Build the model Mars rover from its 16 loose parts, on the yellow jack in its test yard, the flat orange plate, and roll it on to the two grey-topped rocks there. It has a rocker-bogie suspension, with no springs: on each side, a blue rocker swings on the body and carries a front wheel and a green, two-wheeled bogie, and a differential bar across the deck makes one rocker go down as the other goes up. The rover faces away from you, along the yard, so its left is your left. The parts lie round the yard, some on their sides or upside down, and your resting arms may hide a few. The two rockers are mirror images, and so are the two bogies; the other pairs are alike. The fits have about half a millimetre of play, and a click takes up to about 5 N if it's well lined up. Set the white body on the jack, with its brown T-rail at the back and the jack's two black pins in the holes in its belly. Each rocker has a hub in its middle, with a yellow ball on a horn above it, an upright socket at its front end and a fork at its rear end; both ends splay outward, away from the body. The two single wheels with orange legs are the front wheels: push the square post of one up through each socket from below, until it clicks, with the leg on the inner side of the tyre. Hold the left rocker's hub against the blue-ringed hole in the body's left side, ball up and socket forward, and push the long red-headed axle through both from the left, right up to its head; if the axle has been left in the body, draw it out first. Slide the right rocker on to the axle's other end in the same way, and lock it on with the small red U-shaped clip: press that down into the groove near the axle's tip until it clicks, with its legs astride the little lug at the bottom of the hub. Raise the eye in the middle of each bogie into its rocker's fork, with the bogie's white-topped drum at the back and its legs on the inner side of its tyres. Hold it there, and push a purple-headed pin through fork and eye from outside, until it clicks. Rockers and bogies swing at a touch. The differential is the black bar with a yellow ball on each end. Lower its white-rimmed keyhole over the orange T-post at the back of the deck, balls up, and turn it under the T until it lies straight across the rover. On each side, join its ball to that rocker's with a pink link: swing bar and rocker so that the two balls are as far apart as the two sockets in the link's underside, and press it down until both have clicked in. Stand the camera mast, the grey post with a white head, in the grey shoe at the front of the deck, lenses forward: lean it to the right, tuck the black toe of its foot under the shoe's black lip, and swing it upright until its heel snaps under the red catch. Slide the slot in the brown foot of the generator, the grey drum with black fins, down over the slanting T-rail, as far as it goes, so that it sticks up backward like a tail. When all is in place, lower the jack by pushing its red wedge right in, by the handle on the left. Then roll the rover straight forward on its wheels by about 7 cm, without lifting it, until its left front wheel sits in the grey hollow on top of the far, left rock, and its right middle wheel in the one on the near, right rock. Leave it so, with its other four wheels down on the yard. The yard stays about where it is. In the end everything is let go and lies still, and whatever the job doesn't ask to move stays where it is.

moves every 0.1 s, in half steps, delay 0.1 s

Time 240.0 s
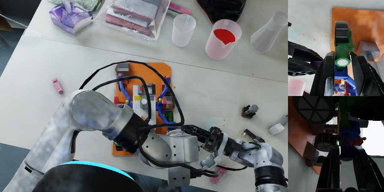C568 R526644282409504541495400499014e565619231 L520648271503597525400503499018e479585276

R494498499 L508496499
R496498499 L506498499
R502500500 L502500500
R504500499 L498500500500500500490
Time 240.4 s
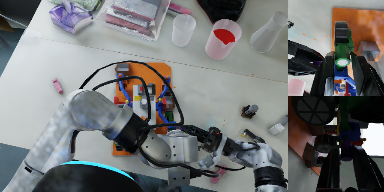C568 R526644282409504541495400499014e565619230 L520648271503597525400504499018e479585276

hold
hold
hold
hold
